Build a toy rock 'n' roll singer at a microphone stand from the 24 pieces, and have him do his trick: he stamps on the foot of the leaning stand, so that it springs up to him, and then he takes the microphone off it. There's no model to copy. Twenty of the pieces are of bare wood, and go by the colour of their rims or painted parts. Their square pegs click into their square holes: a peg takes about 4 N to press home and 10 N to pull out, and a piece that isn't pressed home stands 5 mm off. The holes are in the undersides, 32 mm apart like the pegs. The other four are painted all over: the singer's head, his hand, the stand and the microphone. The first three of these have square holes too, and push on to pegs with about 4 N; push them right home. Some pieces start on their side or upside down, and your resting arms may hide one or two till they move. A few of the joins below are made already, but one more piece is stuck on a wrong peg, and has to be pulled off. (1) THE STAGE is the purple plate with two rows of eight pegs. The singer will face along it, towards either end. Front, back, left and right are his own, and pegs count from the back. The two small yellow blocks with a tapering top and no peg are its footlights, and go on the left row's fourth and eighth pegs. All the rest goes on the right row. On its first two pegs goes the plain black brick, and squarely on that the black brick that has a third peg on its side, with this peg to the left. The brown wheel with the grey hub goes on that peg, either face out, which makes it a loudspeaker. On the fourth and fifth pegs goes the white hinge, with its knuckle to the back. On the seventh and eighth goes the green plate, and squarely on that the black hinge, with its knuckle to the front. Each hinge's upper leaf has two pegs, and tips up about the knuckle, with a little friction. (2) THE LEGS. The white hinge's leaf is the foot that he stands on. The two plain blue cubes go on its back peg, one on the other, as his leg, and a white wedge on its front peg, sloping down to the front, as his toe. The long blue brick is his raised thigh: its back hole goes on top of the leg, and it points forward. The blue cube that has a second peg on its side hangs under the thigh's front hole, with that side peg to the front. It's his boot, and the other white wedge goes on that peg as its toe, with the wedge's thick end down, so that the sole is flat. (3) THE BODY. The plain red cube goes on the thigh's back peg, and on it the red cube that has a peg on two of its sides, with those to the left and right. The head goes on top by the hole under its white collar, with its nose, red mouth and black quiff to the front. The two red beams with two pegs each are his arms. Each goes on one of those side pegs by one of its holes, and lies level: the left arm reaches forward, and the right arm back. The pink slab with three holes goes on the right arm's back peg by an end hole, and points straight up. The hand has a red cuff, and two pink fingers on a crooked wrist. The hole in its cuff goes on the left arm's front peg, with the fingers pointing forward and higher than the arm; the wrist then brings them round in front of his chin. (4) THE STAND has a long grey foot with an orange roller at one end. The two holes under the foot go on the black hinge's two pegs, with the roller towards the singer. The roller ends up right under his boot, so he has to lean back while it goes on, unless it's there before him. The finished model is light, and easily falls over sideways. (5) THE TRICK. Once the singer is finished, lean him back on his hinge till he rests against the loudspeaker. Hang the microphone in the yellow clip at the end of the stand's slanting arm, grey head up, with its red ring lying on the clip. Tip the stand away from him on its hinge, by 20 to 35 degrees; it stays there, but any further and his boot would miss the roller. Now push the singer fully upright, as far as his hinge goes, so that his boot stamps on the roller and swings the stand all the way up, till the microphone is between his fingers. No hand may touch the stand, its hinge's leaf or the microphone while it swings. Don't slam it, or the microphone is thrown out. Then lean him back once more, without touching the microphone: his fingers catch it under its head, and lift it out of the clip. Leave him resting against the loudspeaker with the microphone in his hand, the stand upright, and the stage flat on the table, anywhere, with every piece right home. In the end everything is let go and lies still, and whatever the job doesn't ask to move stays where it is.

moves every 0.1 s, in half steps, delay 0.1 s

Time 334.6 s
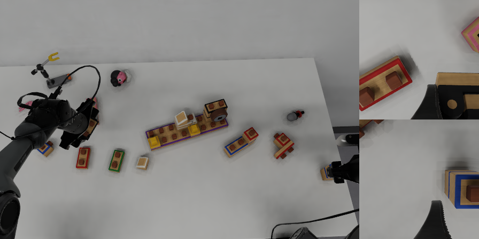C565 R616694303498597525600501506059 L441697332508597521543478587063

R504504500 L537508432467482468490
R504502498 L541504436468482466490
R504502498 L545500440468484466490
L549498444468484464490
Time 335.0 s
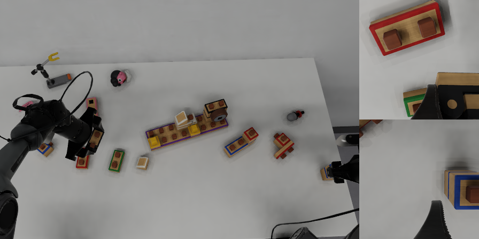C565 R617694303498597525600501506059 L448698322524597506530486594063

L550496450470486464490
L550496456470486464490
L534500468477490475490
L523516477483494481490
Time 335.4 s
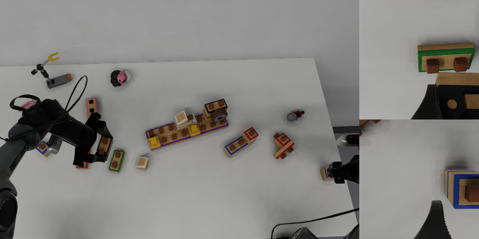C565 R617694303498597525600501506059 L456696317542591496521495598063

L515528485487496487490
L513532487488496489490
L510530490492496490490
L504520494496496494490
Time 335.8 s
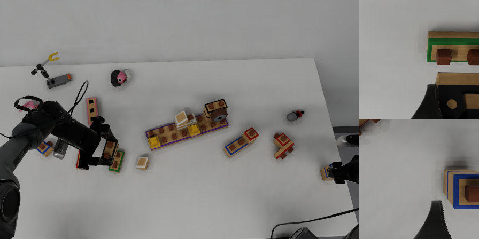C565 R617694303498597525600501506059 L459700315548587491519500598063

L502520496
L502520496498500500490
L502522496
L504524494
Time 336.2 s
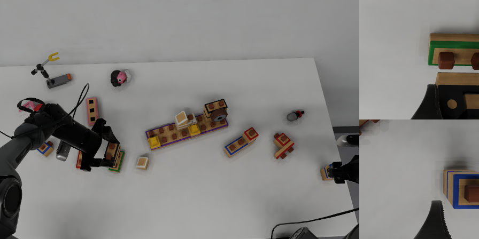C565 R617694303498597525600501506059 L460702315549587491519500598063

L506522494
L504516494
L502512494
L502510494
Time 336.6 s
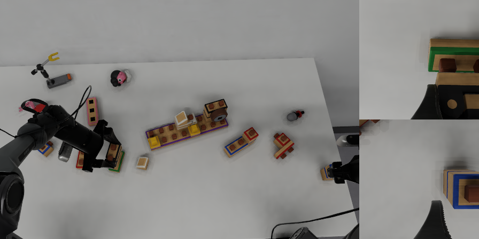C565 R617694303498597525600501506059 L460704315549587491519500598063

L500508494
L500508494
L500508494
L500508494
L500508494
L500506496
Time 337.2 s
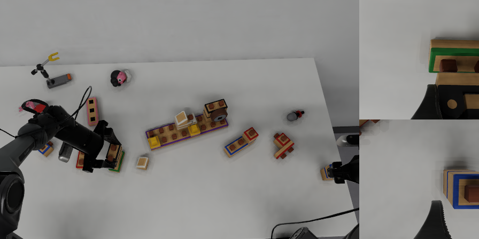C565 R617694303498597525600501506059 L460704314549587490519500598063

L500504498
hold
hold
L502506496500502498490
L504510494
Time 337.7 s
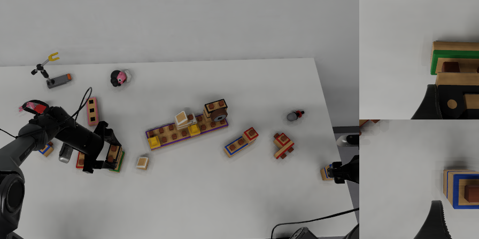C565 R617694303498597525600501506059 L460705314549587490519500598063

L504510496
L502508498
L500508500
L500508500
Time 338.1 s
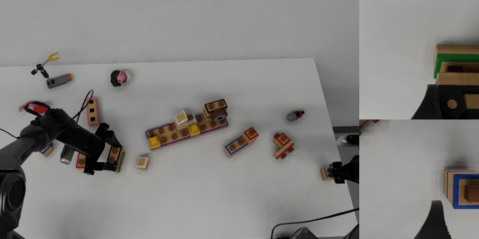C565 R617694303498597525600501506059 L461706313549586490520500598063

L500508500
L500506500
hold
L500498502
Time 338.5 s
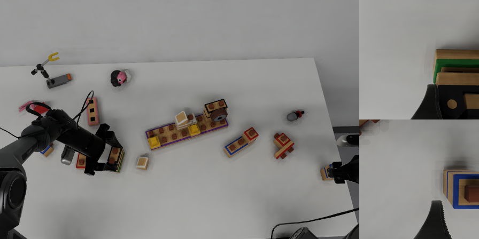C565 R617694303498597525600501506059 L461708314549586490520500598063

L498494502
L498494502
L500494502
L500494502
L500494502
L500494502
L498494502
L498494502
L500496500
hold
L498496500
L498496500
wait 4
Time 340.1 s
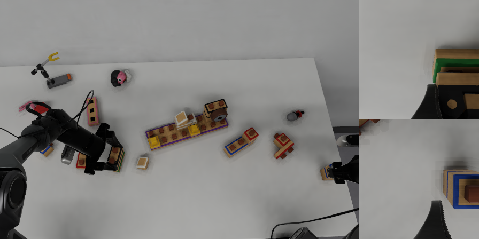C565 R617694303498597525600501506059 L461707314550586490520500598063

hold
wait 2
L494514496498502502490
L490528490496504504490
L489538487494504506490
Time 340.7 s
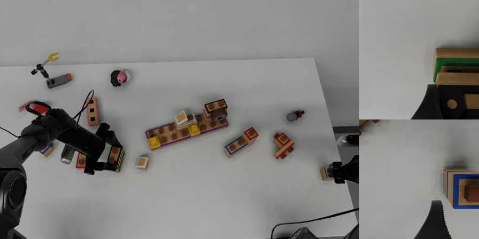C565 R617694303498597525600501506059 L461708313549586489521501598063

L489542487494502506490
L489544485494502506490
L487546483494502506490
L489542481492502506490
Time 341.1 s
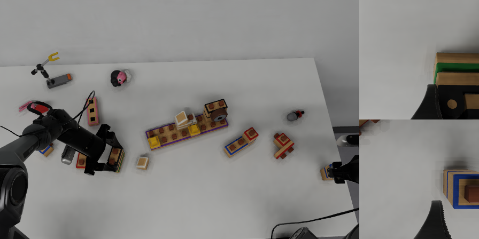C565 R617694303498597525600501506059 L461709313549586488521502598063

L489538481494500506490
L492526490496500504490
L496514494498500502490
L500506500500496500490
L504498506500494498490
L502500506
L502502506
L502502506
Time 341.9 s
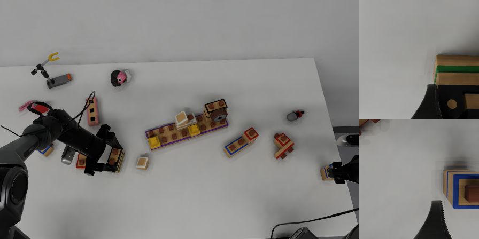C565 R617694303498597525600501506059 L461709313549586488522501598063

L502502506
L502502506
L502502506
L502502506
L500502504
hold
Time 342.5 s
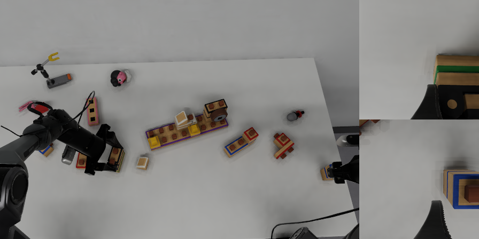C565 R617694303498597525600501506059 L461709314550586489520501598063

hold
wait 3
L500500500
L500500500500500500520
L500500500500500500520
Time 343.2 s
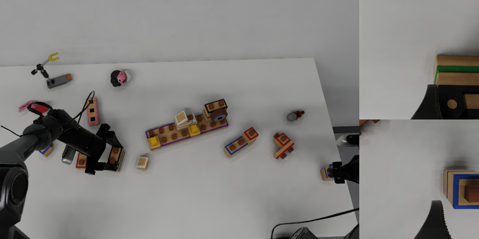C565 R617694303498597525600501506059 L461709314550586489520501598069

L500500500500500500513
hold
hold
hold
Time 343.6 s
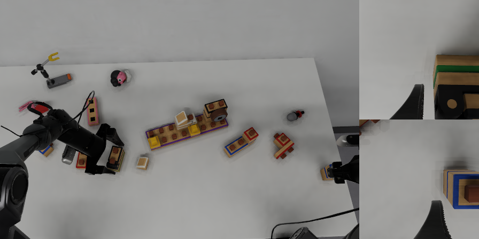C565 R617694303498597525600501506059 L461709314550586489520501598082

hold
L490486502
L482470503
L472450503
L466438500
L472446491506520506500
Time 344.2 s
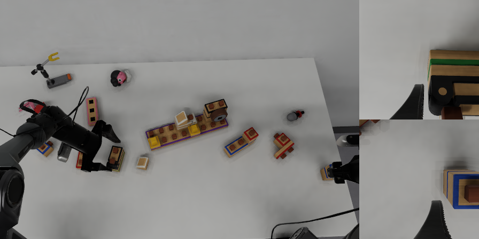C565 R617694303498597525600501506059 L457703316550586491518499598082

L483458483512534511500
L489476479517542517496
L493488480521546519500
L497492482523548519494
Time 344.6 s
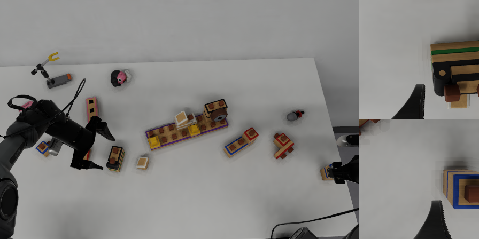C565 R617694303498597525600501506059 L455698314543590490535494594079

L497494486523546517500
L497496488521546517495
L496496490521546517500
L496496494523546517495
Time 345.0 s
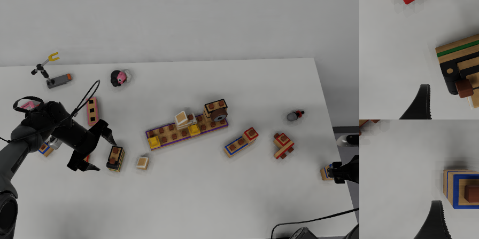C565 R617694303498597525600501506059 L455697313533594491557488582072

L496496496523546517500
L496496498523546517495
L498496498523546517500
L498494500523546517495
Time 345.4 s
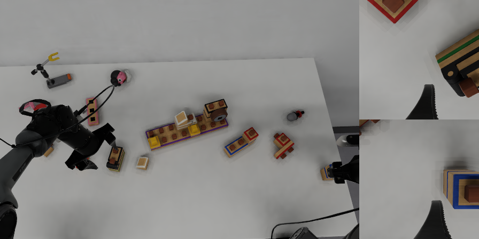C565 R617694303498597525600501506059 L455696313524597496575484564066

L500494500523546517500
L500494502521546517500
L502494502521546517500
L502492504521546517495
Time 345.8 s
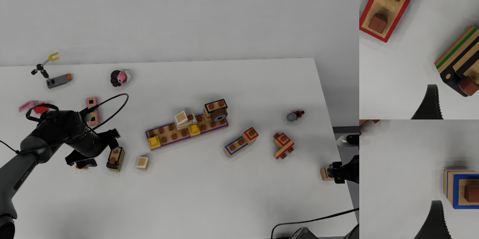C565 R617694303498597525600501506059 L456695313516599502589485543063

L504490504523546517495
L504490506523546517500
L504490506523548517500
L506490508523548517500
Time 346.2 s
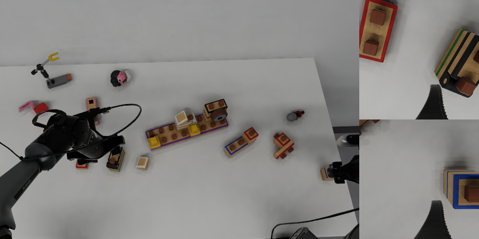C565 R617694303498597525600501506059 L457694314510599510597489520058

L508490508523548517500
L510492510523548517500
L512494511523548517500
L509506512517536513500
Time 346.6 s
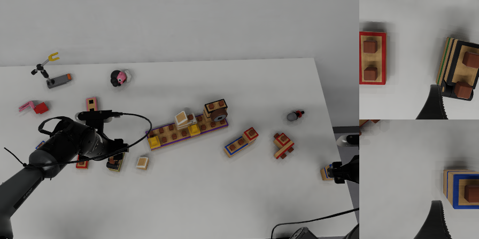C565 R617694303498597525600501506059 L459693315505598519600496494058

L505514512512524509500
L504518510508514504500
L504520508506512504500
L504520508504510504500
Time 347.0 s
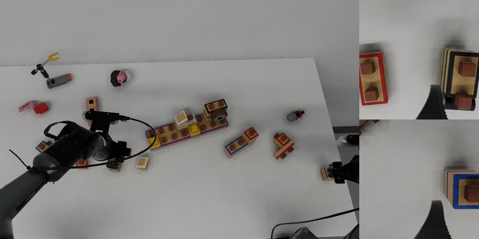C565 R617694303498597525600501506059 L460695317505597524599498486058

L504520508504510504500
L502522506504510504500
L502518504504510504500
L502512504502508504500
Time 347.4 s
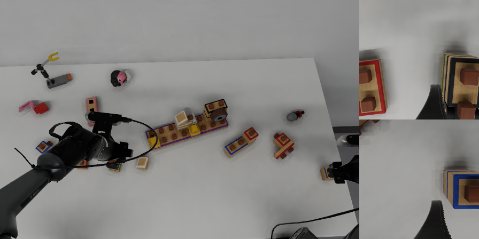C565 R617694303498597525600501506059 L460697318505597525599499484058

L502506502502508504500
L500504502502506504500
L500504502502506504500
L500504502502506502500
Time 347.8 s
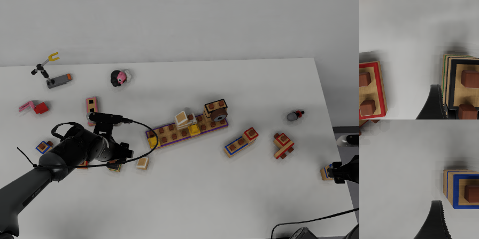C565 R617694303498597525600501506059 L460698318504597525599500483058

L502502502502506502500
L500502500502506502500
L500504500
hold
L500520506
L498534510
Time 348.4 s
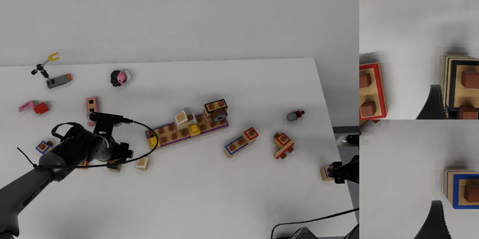C565 R617694303498597525600501506059 L461698318505597525598500482058

L497540512502504504500
L497536512
L498530510
L498524508
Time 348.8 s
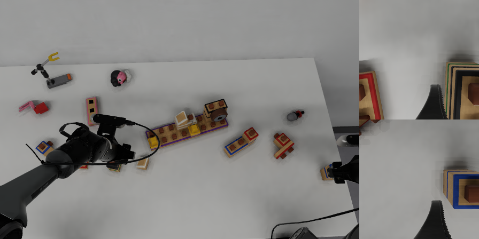C565 R617694303498597525600501506059 L461704320504597525598501481058

L498522508
L498520506
L498520506
L498516504
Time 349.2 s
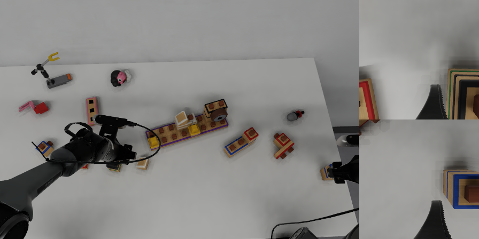C565 R617694303498597525600501506059 L461707320504597526598501481058

L496512504
L496506502
L498504500
L500502500500502500500
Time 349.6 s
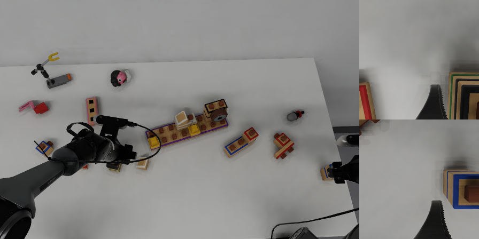C565 R617694303498597525600501506059 L461708321504597526598501481058

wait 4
L500502500500502500461
L500502500500500500461
L500502500500500500477
L500502500500500500489
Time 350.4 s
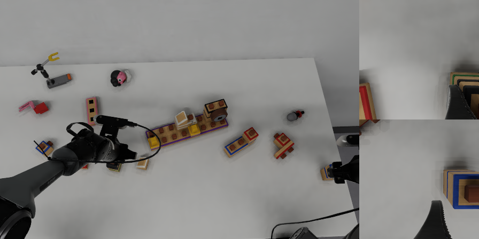C565 R617694303498597525600501506059 L461708321504597526598501480031

L500502500500500500489
L500502500500500500489
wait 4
L500486502
L502468504502500498490
L506446504502504500490
L510426504502506500490
L523434517500522502490
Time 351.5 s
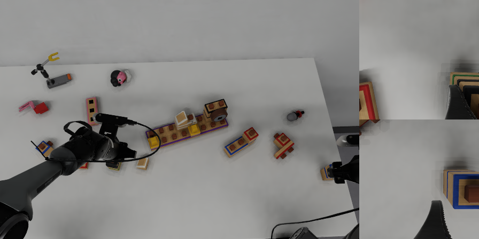C565 R617694303498597525600501506059 L462703322505596526598501479031

L537450526496534506490
L546462532496544506490
L548470532494548508490
L549474530496550506490
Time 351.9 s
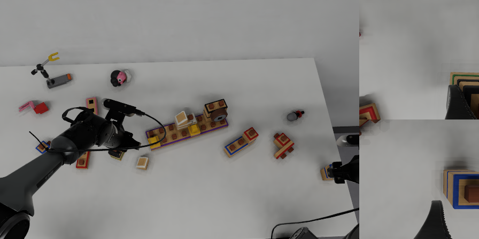C565 R617694303498597525600501506059 L468696328508597524592503460031

L549474528496550504490
L549476524496548504490
L551476522498548502490
L551480520498550502490
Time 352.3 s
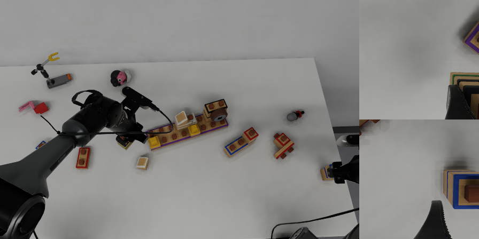C565 R617694303498597525600501506059 L476693334512597520578504437031

L551480520498550500490
L549482518498550500490
L549482516500550500490
L549484512500550500490
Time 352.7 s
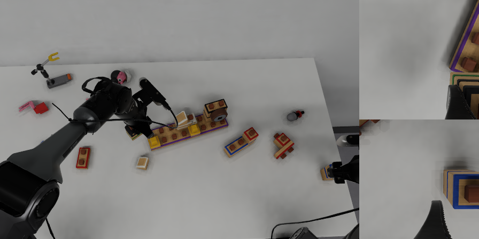C565 R617694303498597525600501506059 L483692339517597516558503419031

L551486512500550498490
L542504506500540498490
L530516501500528498490
L522520499500518498490
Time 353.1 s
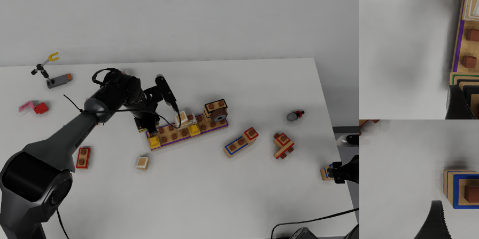C565 R617694303498597525600501506059 L490694341521597512538503408031

L520516503502514498490
L518506503504510498490
L518502501502506496490
L516502497
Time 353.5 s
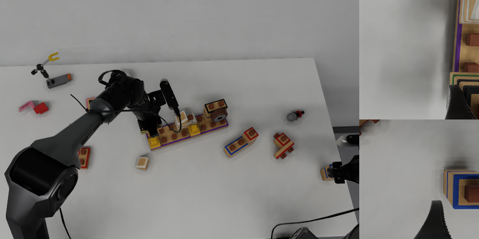C565 R617694303498597525600501506059 L491697341521597511534503406031

L516506495
L516508493
L516510493
L514504493
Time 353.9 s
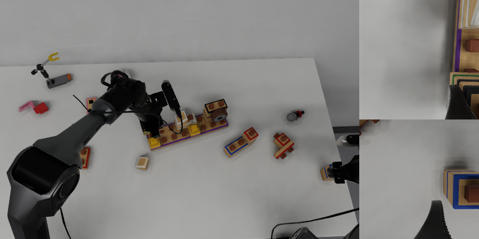C565 R617694303498597525600501506059 L492699341522597511534503406031

L510498494
L508494494
L508494494
L508494494
L508494494
L508494494
L506494496
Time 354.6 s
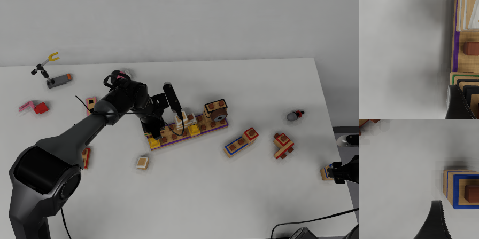C565 R617694303498597525600501506059 L493700340522597511533503406031

L506494498
L506492498
L504492498
L504494498
L506492498
L504492498
L504494498
L504494498
L504494498
L508496496500500496490
L510498494
L512500493498498496490
L512500493
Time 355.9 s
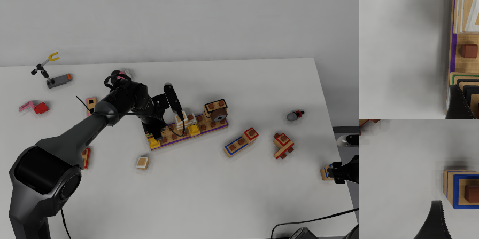C565 R617694303498597525600501506059 L494700340524597510534502406031

L510500494500502498490
L506504496
L504506498
L502508498
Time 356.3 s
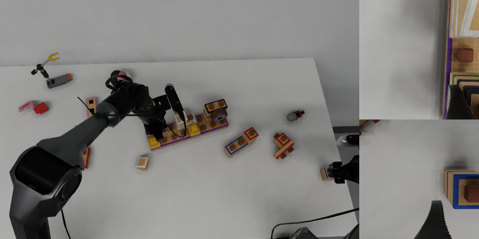C565 R617694303498597525600501506059 L495701339525596510534502406031

L502504498
L502502498
L502500500
L500498500500500502490
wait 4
L492494500
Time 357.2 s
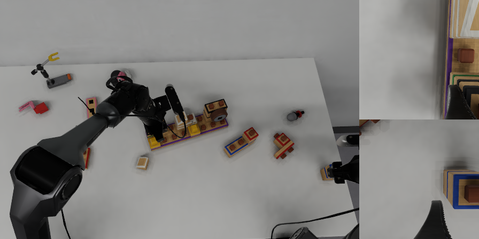C565 R617694303498597525600501506059 L495701340524596511533502406031

L482492499
L482492499
L482494497
L496502494
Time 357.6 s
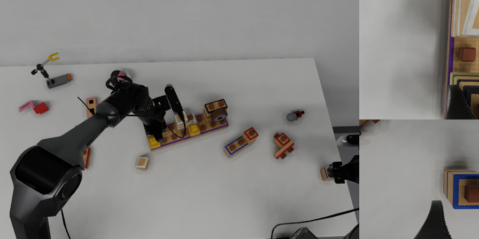C565 R617694303498597525600501506059 L494701340524596511534502406031

L508512490496500498490
L505526486494500500490
L501540484492502502490
L495556478488502505490
L491570470484502507490
